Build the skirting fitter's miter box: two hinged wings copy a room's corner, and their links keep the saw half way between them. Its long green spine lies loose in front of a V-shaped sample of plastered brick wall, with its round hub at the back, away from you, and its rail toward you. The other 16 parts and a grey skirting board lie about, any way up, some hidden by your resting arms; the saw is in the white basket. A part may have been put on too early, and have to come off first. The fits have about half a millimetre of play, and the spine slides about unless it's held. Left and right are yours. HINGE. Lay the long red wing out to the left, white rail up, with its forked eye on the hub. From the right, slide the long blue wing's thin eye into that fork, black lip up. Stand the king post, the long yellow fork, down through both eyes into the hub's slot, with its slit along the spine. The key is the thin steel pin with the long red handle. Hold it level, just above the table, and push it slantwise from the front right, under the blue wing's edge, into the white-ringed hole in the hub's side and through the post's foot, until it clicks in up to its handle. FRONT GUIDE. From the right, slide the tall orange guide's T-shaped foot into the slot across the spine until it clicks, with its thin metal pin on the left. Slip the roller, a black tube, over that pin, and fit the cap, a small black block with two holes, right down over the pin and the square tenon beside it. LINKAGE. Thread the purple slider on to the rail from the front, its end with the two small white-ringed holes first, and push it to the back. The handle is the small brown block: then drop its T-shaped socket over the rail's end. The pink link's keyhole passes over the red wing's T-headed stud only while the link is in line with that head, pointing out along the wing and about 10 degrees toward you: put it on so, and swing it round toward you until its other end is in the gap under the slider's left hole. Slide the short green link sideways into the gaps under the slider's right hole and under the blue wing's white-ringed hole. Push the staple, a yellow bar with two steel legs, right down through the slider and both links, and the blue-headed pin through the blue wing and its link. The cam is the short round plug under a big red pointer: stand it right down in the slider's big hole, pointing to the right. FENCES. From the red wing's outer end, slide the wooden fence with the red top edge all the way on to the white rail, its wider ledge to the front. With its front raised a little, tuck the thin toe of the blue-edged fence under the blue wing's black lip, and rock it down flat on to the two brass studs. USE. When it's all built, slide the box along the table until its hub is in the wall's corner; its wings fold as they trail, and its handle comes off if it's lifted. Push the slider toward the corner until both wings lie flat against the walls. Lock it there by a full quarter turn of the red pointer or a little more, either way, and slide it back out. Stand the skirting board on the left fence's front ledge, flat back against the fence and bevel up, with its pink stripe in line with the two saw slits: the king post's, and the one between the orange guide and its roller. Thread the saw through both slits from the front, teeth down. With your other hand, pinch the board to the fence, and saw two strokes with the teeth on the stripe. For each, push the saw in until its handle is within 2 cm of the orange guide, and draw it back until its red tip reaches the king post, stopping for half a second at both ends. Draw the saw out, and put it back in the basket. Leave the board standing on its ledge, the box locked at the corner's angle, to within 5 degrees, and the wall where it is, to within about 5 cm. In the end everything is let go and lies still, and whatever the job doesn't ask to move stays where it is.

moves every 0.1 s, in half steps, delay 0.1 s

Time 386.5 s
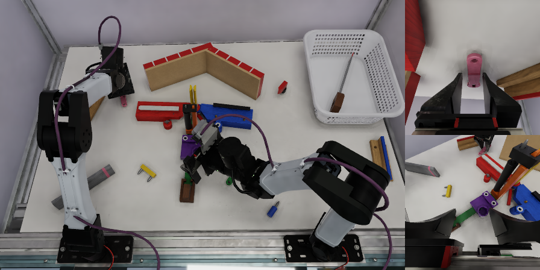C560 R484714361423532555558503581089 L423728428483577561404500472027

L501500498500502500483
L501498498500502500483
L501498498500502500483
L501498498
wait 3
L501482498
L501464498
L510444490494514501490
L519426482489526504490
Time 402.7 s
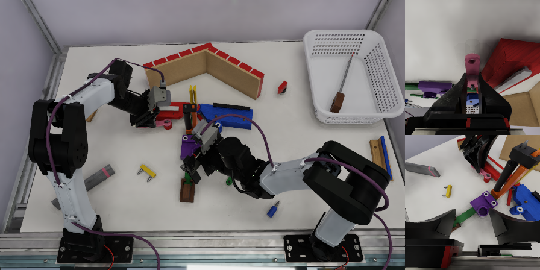C560 R484714361423532555558503581089 L456724392563577509486499599018

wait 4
L499500507500486500490
L501498516503472500490
L500498513503464500490
L501496511503460502490
L500496510504460505490
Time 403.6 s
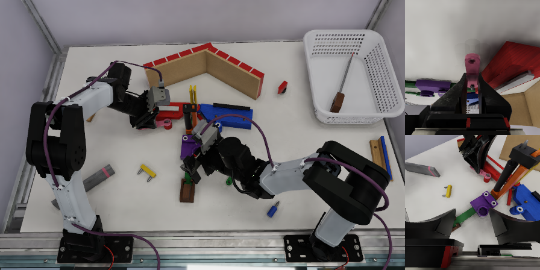C560 R484714361423532555558503581089 L456724392564575514478501598018

L499496512504458505490
L497494510504458505490
L497496510502458507490
L498494509502458507490
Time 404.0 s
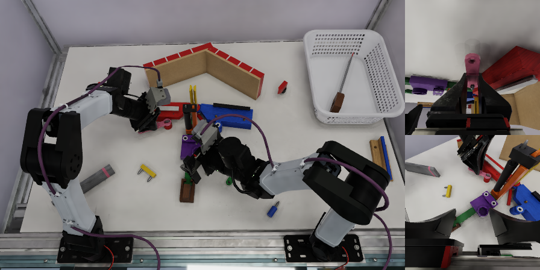C560 R484714361423532555558503581089 L457724391562575522466501594018

L498494509502456507490
L497494508504456505490
L497492508504456505490
L498494506502456504490
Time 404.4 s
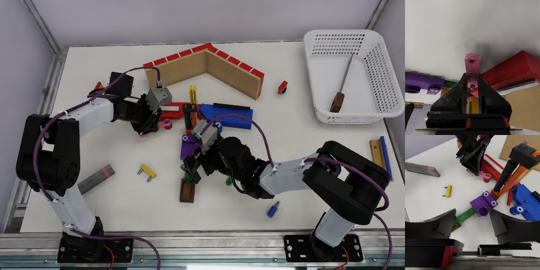C560 R484714361423532555558503581089 L457724389557576531450502587018

L498494506502456504490
L498494506502456504490
L496494505502456504490
L496494505502456504490
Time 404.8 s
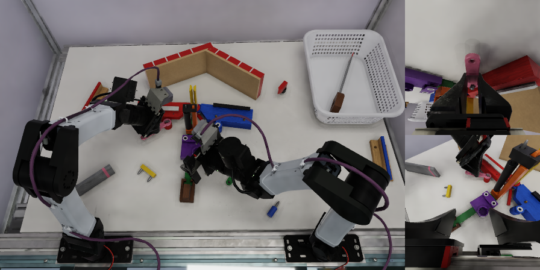C560 R484714361423532555558503581089 L458724388551576539438502578018

L496494505503456502490
L498496503503456502490
L498496503503456502490
L498496503502454501490
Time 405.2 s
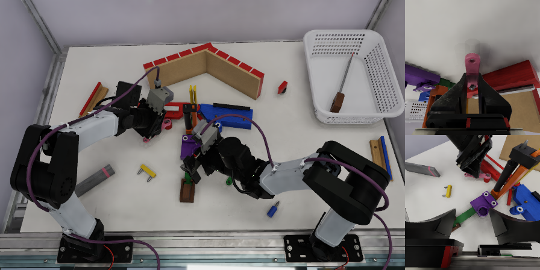C560 R484714361423532555558503581089 L459724388545577545428501570018

L496496502502454501490
L496496502502454501490
L496498502502454501490
L496498502502454501490
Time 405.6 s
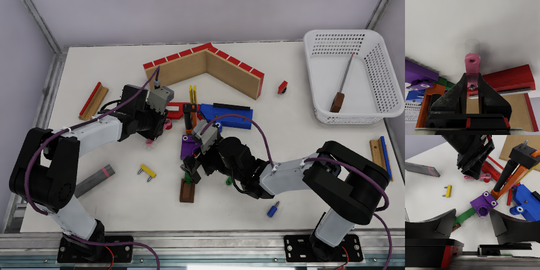C560 R484714361423532555558503581089 L460724387536577552417501556018

L496498502502454501490
L496498502502454501490
L496498499502454501490
L496498499502456501490
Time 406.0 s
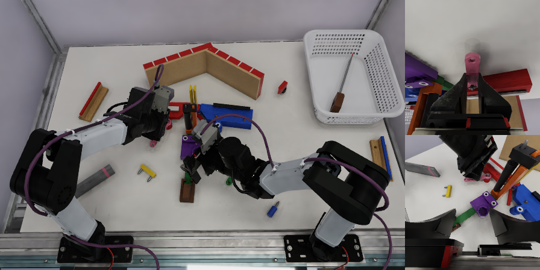C560 R484714361423532555558503581089 L461724386527578557410501543018

L496498499502456501490
L500498500503464500490
L503498500503470500490
L504496501502478501490
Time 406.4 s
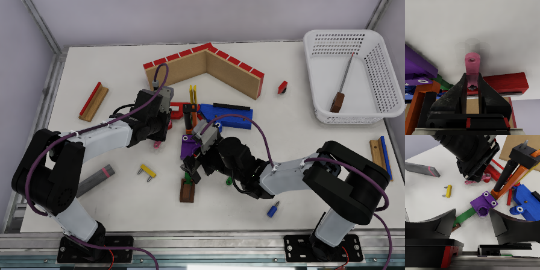C560 R484714361423532555558503581089 L462724386519577560405500530018

L504496501502482501490
L502496501502488501490
L502496501500490500490
L502496501500492500490
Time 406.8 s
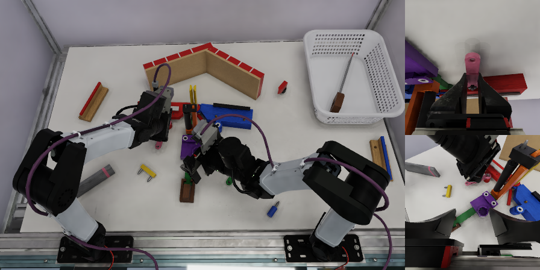C560 R484714361423532555558503581089 L462724386516577562403500525018

L502496501500492500490
L502496501500492500490
L500496503500494500490
L500496503
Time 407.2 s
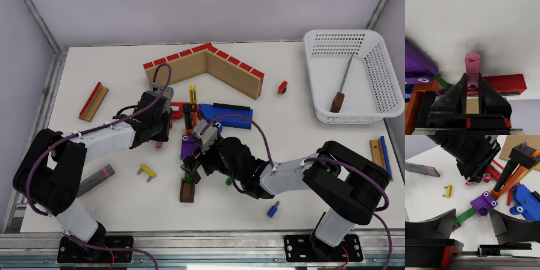C560 R484714361423532555558503581089 L463724385515577562403500523018

L499496502
L499496502
L499496502
L499496502
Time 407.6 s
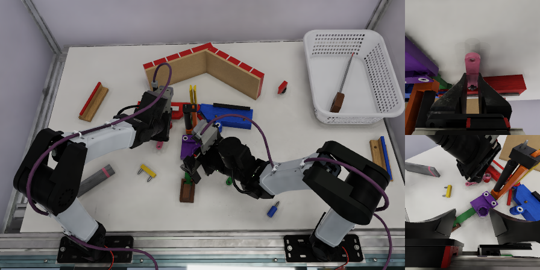C560 R484714361423532555558503581089 L463724385514577562402500522018

hold
L499496502502500501530
L499498502502500501530
L500496503502500501528
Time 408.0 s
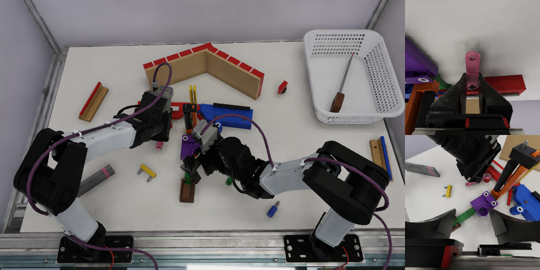C560 R484714361423532555558503581089 L463724385514578562402500522020

L505492509
L509490512505502496500
L509490512505502496500
L509490512505502496500
L508478509505502496500
L507468508505502496500
L506454502505502496500
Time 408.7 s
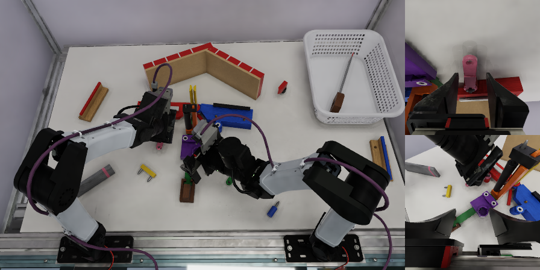C560 R484714361423532555558503581089 L462725385512579561402499521048

L504442495
L496424489
L489406489
L455400503
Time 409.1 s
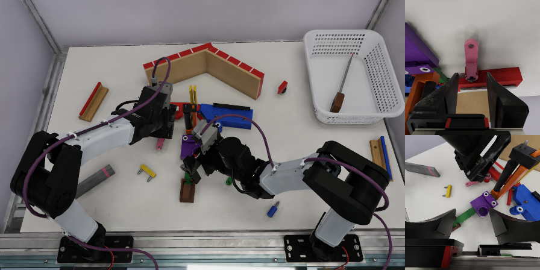C560 R484714361423532555558503581089 L462718386513577562402499521048

L423404511
L404430517493514502500
L402454513490526500500
L441486498490546497460
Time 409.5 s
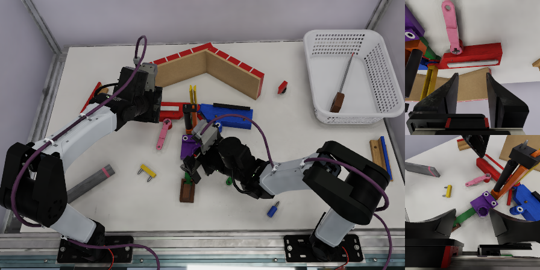C560 R484714361423532555558503581089 L452704391513575564402500519048

L477506487492560491460
L507516485497568488465
L519522485501570486493
L524532486503568482500
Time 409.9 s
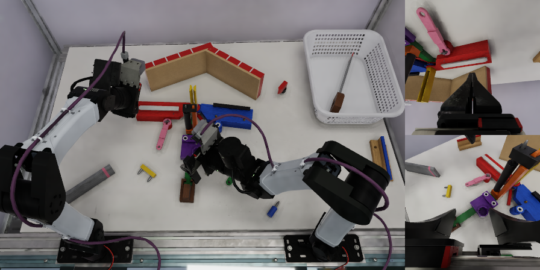C560 R484714361423532555558503581089 L445703393528576558408503539000

L527536485507566481500
L528538484510564477500
L530536480514562475500
L530530480518562473500
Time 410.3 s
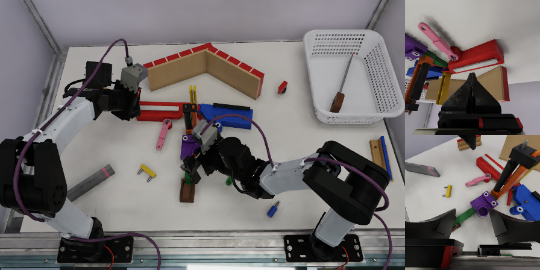C560 R484714361423532555558503581089 L447707392547572550422508562000

L532526479522560472500
L530520478526558470500
L530518475527556468500
L529514472530554465500
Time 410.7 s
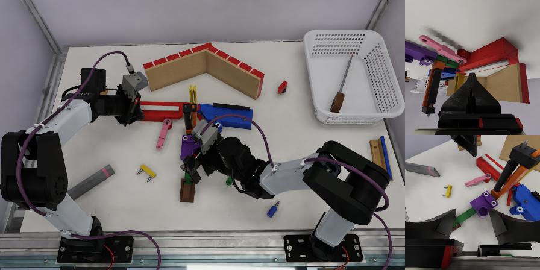C560 R484714361423532555558503581089 L449711392563564543438509578000

L528512471533552464500
L532526462528544466500
L534534456526536470500
L533534457520530475500
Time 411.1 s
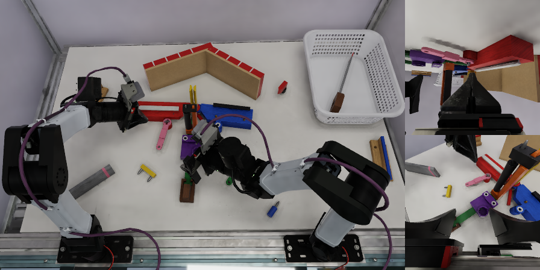C560 R484714361423532555558503581089 L452715389580549536457504590000

L524530468515522481500
L517522481512516484500
L513524480507512488500
L511524476501510488500
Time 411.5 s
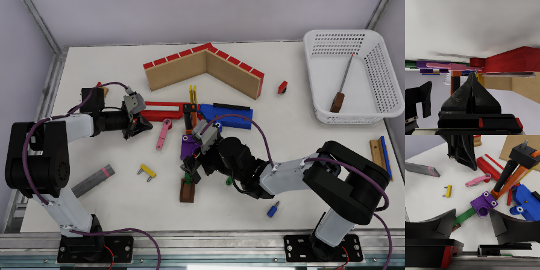C560 R484714361423532555558503581089 L455720388584542533464499593000

L510524475499508489500
L510522475499508489500
L509522472497508490500
L509522472496508489500
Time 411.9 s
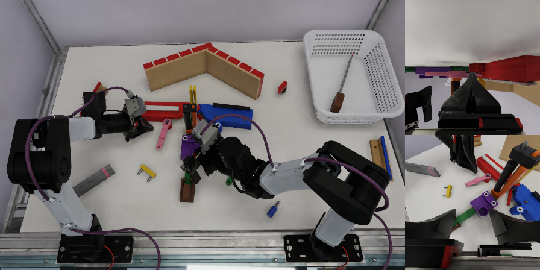C560 R484714361423532555558503581089 L455723388585541533465498594000

L509518472496508489500
L510514470496508489500
L510510470495506491500
L509506469495506491500
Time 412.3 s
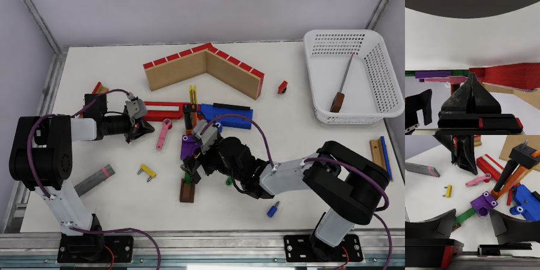C560 R484714361423532555558503581089 L455725388585541533465497594000

L509506469495506491500
L509506469495508491500
L508502473495506491500
L507496485498504493500
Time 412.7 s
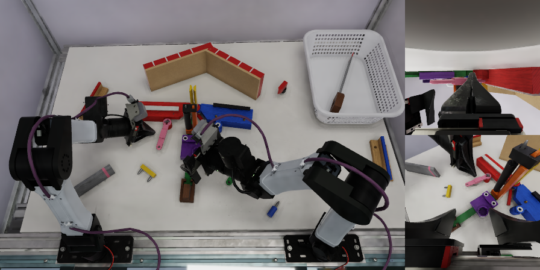C560 R484714361423532555558503581089 L456726386586540532466499594000

L502498491
hold
L499496502
L498498503
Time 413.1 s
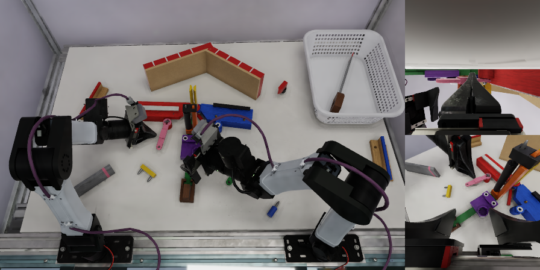C560 R484714361423532555558503581089 L457726384588538529468501595000

L498498503
L496498502
L496498502
hold
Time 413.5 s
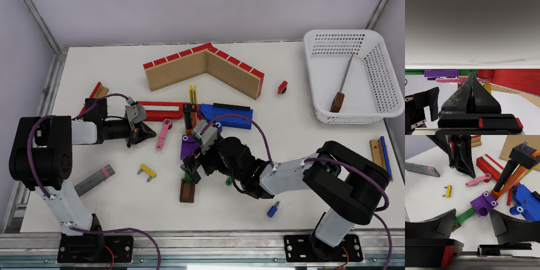C560 R484714361423532555558503581089 L456726384588538530468501595000

hold
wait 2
L514500505502498501500
L524500511504496501500
L536504505
